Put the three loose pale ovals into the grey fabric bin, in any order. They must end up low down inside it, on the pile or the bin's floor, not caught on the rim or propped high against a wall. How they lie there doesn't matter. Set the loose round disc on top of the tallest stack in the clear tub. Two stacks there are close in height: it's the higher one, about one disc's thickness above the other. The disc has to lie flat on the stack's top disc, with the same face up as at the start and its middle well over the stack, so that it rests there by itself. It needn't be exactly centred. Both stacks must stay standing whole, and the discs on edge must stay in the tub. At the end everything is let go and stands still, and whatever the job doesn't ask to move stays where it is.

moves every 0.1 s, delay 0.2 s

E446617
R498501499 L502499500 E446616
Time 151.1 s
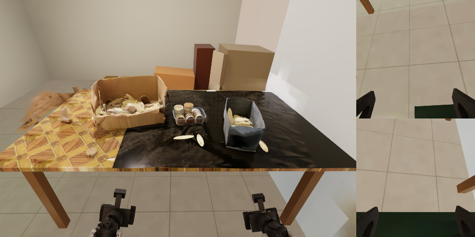C532 R591690363511564576598481502089e583656213 L441684365491560579599516499089e450656213 E499534

R498501499 L502499501 E474570
L502499501 E499515
L502499501
R501495495498504505464 L496498491501500499500
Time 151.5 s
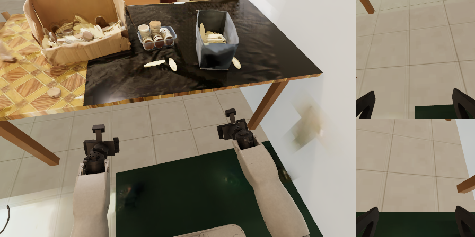C556 R562691370497564577596481520089e581657221 L415685344477560576597516518089e451657196 E489555

R502490490495509510464 L490496482
R500485489495511512478 L485497475502499499500
R494486488494511512500 L485498475
R494488488492504506500 L487498476502499499500
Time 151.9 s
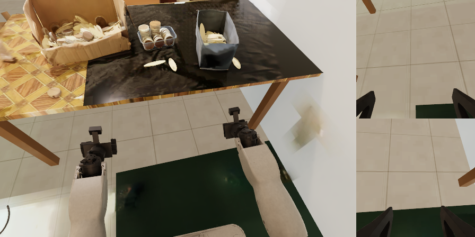C556 R565688368498567574599490512053e578657220 L412683341476559577597515519089e451657193 E489555

R495488489492497501500 L487496477
R502486492492494498500 L486497476502500499500
R511485492491494496500e638472538 L486497476502500499500
R512485489487493495500e645460548 L486497476502499499500
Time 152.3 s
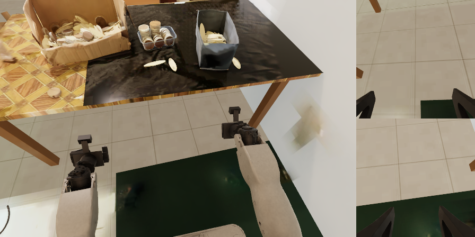C556 R560685363494574567600500509051e574657219 L406682331476558578597513520089e450656184 E489555

R508484484484490495500e647448557 L488497476
R509481480481489495500e649436565 L488497477502500499500
R514481475479488494500e651423572 L486496477502499499500
R517482471476487493500e648413575 L486497476
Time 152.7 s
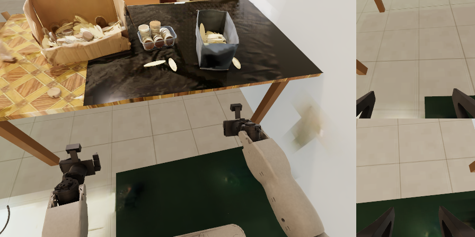C556 R560682363492575565599500512051e595654225 L400681322476556579597511522089e449654176 E489555

R519482467474486492500e642403578 L488497477502500499500
R522481464472485492500e636395580 L487496477502500498500
R526480462471485491500e630387581 L486497476502499499500
R531479461470485491500e623379580 L487496477
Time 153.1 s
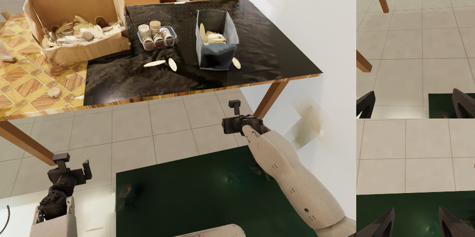C556 R558677363487579559598502519051e613647234 L394679313476554581597508523089e448652168 E489555

R534478459470485491500e615373579 L488497476502500499500
R538476460471491492500e601380570 L486497476
R541474463472497493500e589387561 L486497476501499499500
R544472465474503493500e577396552 L488497477502499498500
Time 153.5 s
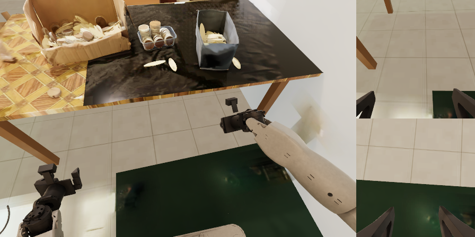C556 R554674359482585549595504529051e629635246 L387678304476552582597506525089e448649161 E489555

R544470469477508494500e565405544 L488496478
R541469473479512495500e555412538 L489493479502500499500
R536468477483514496500e547411537 L490489481502500499500
R530467482486515497500e541409538 L492481484502499499500
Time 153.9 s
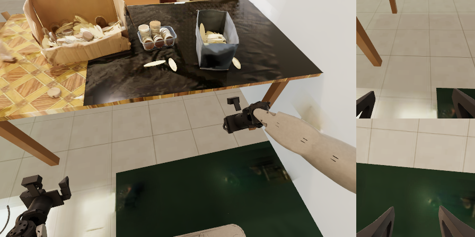C556 R557670353482592535595507530051e642619257 L381676295476551583597504526089e447647155 E489555

R525468484487516498500e535406538 L494475488502499499500
R523468485488518498500e530405538 L497468493
R522467485488519499500e527402537 L499465495502500499500
R523469486489519499500e524408533 L501474497
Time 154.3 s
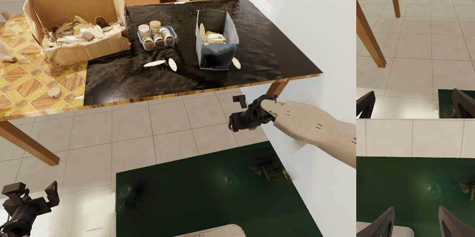C556 R561665350486595528597508524051e650604265 L377667289475548584596502527089e447644150 E489555

R525450486490521500500e526394527 L501467498
R528452488490521498500e521396524 L502478499
R529435487493521501500e525397509 L500461499
R528443490493520500500e520407508 L500468499
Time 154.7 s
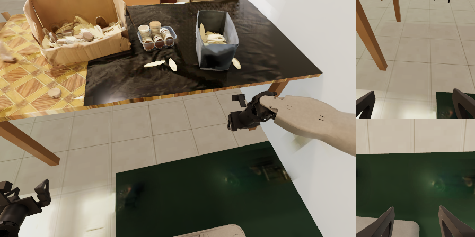C556 R559662348486596524598509520051e652594270 L377657288475547585596501528089e447643149 E489555

R526457492493519499500e515419508 L500481499
R523471493492517498500e508433509 L501493499
R519480492494516500500e506449502 L500483498
R513486496494514498500e501460504 L500481498
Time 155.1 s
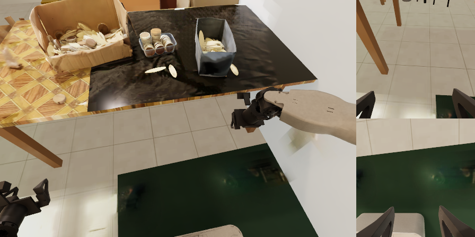C555 R563654347488597521599510510051e656580275 L378654289475546585596501527089e449639150 E489555

R509484501498509499500 L500470499
R501483502498505499500 L500478499
R496490496496503499500 L501485499
R498493492497505501500 L499486496
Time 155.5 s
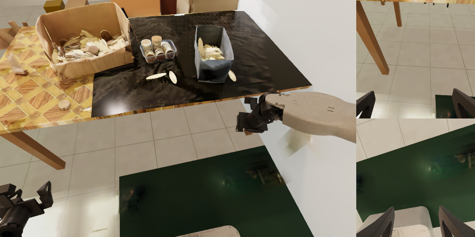C555 R572658350493598518599509492051e660575279 L380655293476547585596501527089e451637154 E489555

R498490495496506500500 L500488497
R501491492497506501500 L499485496
R501494493497505499500 L500490497
R499495494496503498500 L501492498
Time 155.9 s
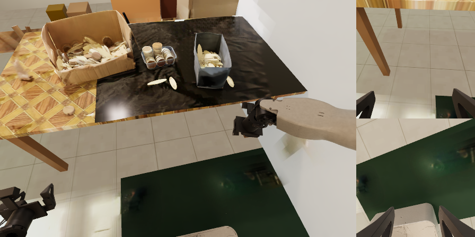C555 R572663345493598516599510486051e659577275 L381659289476547585596501527089e453634150 E489555

R498491494497504500500 L500490497
R496485500497505500500 L500490497
R500488495498506501500 L498485497
R502495491497505499500 L499489498
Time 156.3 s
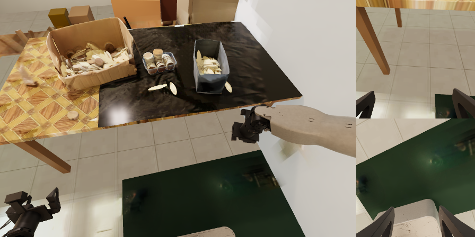C555 R565674347494599513598509480051e650585278 L374670289476547585596501527089e448637153 E489555

R500497491495503498500 L501491500
R499493494497505499500e491482499 L500490498e499467502
R497489499496506499500e489479501 L500492498e500462503
R499487494497506500500e491478496 L498485497e500461503
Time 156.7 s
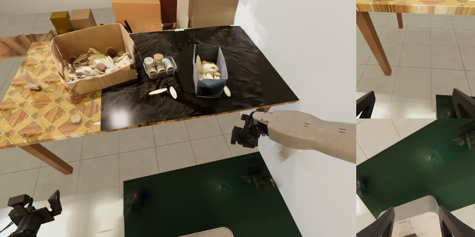C555 R568683343495599511597507476051e651589277 L376677284474547584596501529089e452638150 E489555

R500492494496505499500e489477499 L498487497e502462506
R499495492494503498500e486477502 L499490499e502463508
R498491495496505499500e487478500 L499489498e502462507
R497489495496506498500e487477500 L499488499e502463509
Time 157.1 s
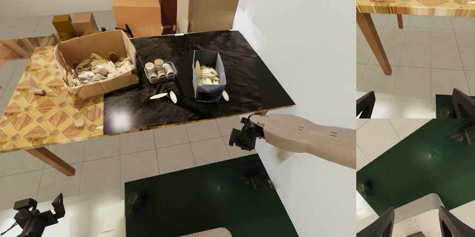C555 R574689341496599509595507468051e655594274 L381683281474547584596501529089e458638148 E489555

R500489492497507499500e489477496 L498485498e501462507
R499490495495506498500e487478498 L499488499e501463509
R500490492496506499500e488478495 L500486498e501462508
R499491493496505499500e486478498 L500488499e501463510
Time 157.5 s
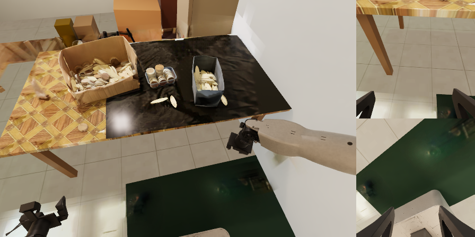C555 R571697341497600507591506460051e647599273 L376691285476547585596501527089e451639153 E489555

R498492494494504498500e484478501 L499490500e501464512
R498491494496506499500e485478498 L499489499e500464511
R497489496495505498500e484477499 L500488500e500464512
R498491491495495498500e489477504 L499485498e500471506
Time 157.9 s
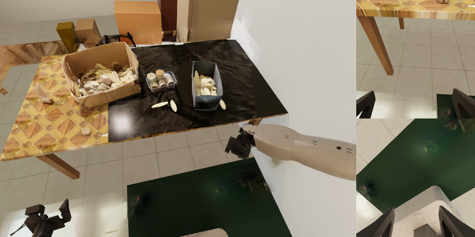C555 R567710342498600504589503455051e640609275 L371704284475547584596501528089e448644156 E489555

R500493488496486498500e495481504 L499484497e500479501
R498489491500482500500 L497481496
R499490495501481501500 L497484495
R503493492500481500500 L497487493
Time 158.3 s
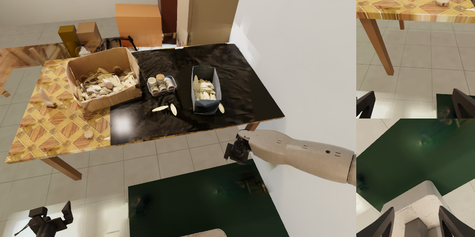C554 R571713336501600499593499464051e642607274 L375703283475547585596501528089e452640156 E489555

R504495491500482499500 L498489493
R502494491500482500500 L497488493
R501494492501482501500 L497487494
R502495496501490500500 L498492496
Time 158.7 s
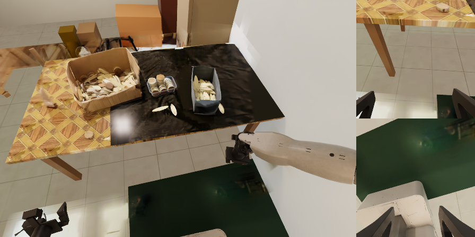C555 R572713332501600499600499491051e645606273 L374700280475547585596501528089e452640153 E489555

R503496496500491499500 L499493497
R501496495500489500500 L499493497
R500495494500488501500 L498491496
R501495494500489500500 L497492495
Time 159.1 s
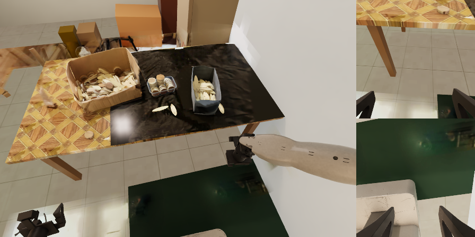C555 R572712330501600500600499509051e646604273 L373697278475547585596501528089e452639152 E489555

R502496495500488500500e504487507 L498492496
R501495494500488500500e504485508 L498493496
R501493501501493500500 L499495498
R499492507 L500497498
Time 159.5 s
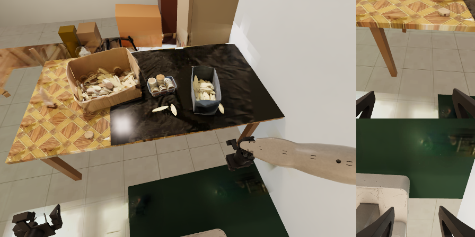C555 R572713325501600499597500526051e648601274 L372694277475547585596501528089e452638150 E489555

R499496504 L501498500
R500498500
R500498500
R500498500
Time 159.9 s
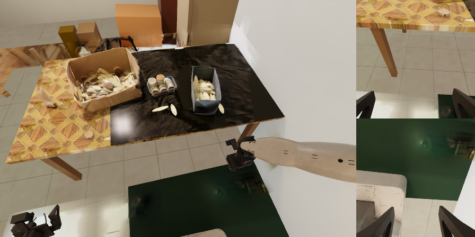C555 R573711326501600500595499530051e648599275 L372694277475547585596501528089e452637150 E489555

R500498500
hold
hold
hold
hold
hold
hold
hold
L499498500
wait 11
B504502500
B509505500
B513507500
B516509500
B517510500
B517510500
B517510500
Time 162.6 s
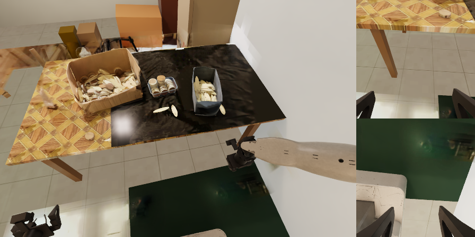C555 R573712327501600500595499531051e649600276 L373695275474547585596501528089e454639149 E489555

B517510500
B517510500
B517511500
B517511500
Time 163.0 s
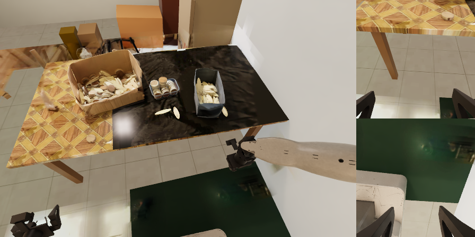C555 R572712325501600500596499528051e646600272 L370694280477547585597501525089e447638151 E489555

B517511500
B517510500
B517510500
B517510500
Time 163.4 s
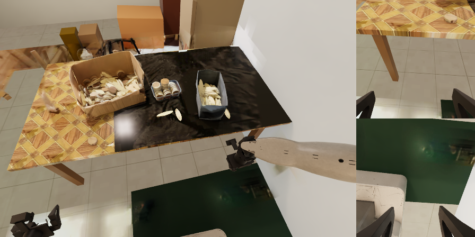C555 R572714324501600500596499530051e647602272 L371696275476547585596501527089e450640148 E489555

B517510500
B517510500
B517510500
B517510500
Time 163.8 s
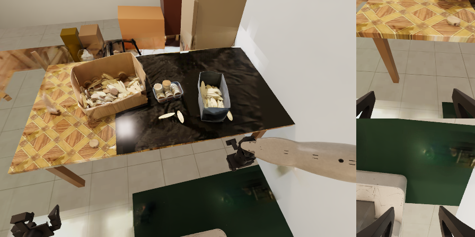C555 R574712328501600500595499530051e650600277 L373695277475547585596501528089e453638151 E489555

B517510500
B517510500
B517510500
B517511500
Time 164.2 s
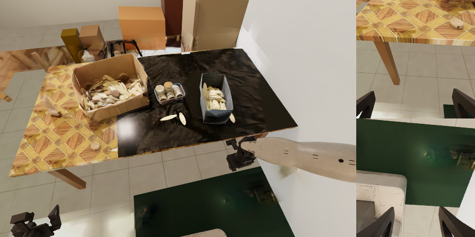C555 R572712327501600500595499530051e647600275 L371695277475547585596501527089e450639150 E489555

B517511500
B517511500
B517510500
B517510501
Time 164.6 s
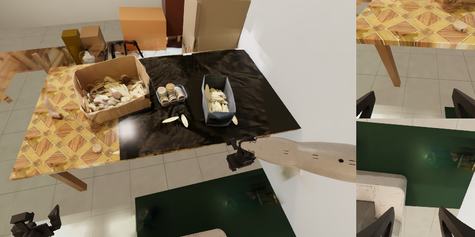C555 R572710327501600500595499530051e647598275 L370693277475547585596501527089e450637150 E489555

B517510500
B517510500
B517510500
B517510500
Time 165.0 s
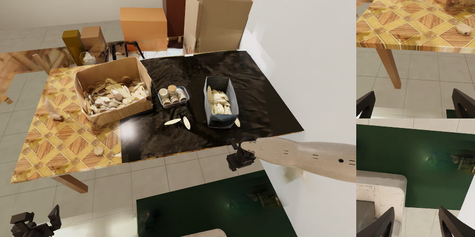C555 R571713326501600500595499530051e647601275 L370696275475547585596501528089e451640149 E489555

B517510500
B517510500
B517510500
B517510500
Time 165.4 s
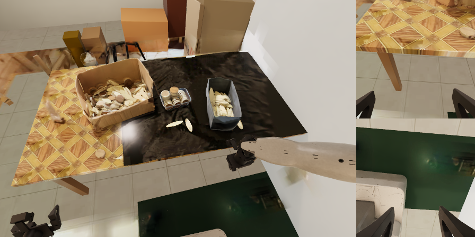C555 R572712327501600500595499531051e648600276 L371694276475547585596501528089e452638150 E489555

B517510500
B517511500
B517511500
B517511500
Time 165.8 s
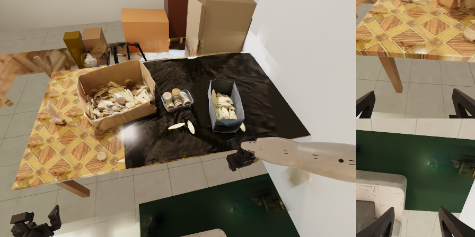C555 R573711327501600500595499530051e648599275 L372694277475547585596501527089e452638150 E489555

B517510500
B517510500
B517510500
B517510500
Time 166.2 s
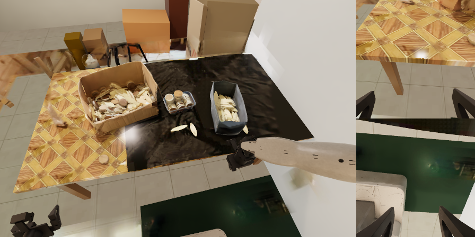C555 R572713327501600500595499530051e647601275 L371695277475547585596501528089e451639150 E489555

B517510500
B517510500
B517510500
B517510500
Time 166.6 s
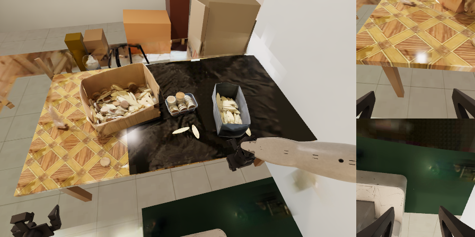C555 R573710326501600500595499530051e649599275 L372693276475547585596501528089e452637149 E489555

B517510500
B517510500
B517510500
B517510500
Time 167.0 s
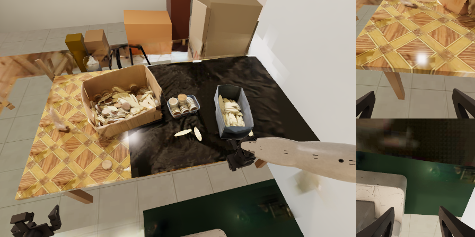C555 R571710326501600500596499529051e646598274 L369693277476547585596501527089e449636150 E489555

B517510500
B517511500
B516511500
B517511500
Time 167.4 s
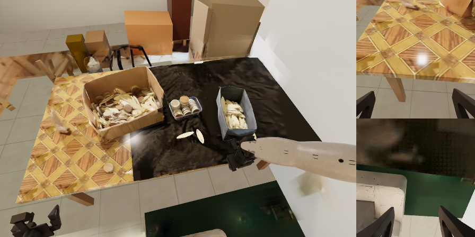C555 R573713325501600500595499531051e649601273 L372695274475547585596501528089e453639147 E489555

B517510500
B517510500
B517510500
B517510500
